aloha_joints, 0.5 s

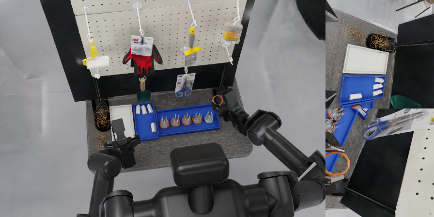R joints -15 -46 32 -108 -50 35 -16, 536 -213 196, 80 26 -55, 36 -93 9, 43. L joints 4 21 -5 -124 68 64 60, 424 221 172, 64 8 -77, 13 -99 0, 107. Camera -262 144 1761, 45 -6 -89, -14 -99 0
[0.064, 0.375, -0.085, -2.170, 1.195, 1.116, 1.046, 1.00, -0.268, -0.810, 0.559, -1.889, -0.879, 0.604, -0.283, 0.41]

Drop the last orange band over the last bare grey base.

[0.064, 0.375, -0.085, -2.170, 1.195, 1.116, 1.046, 1.00, -0.500, -0.703, 0.674, -1.690, -0.927, 0.902, -0.172, 0.00]
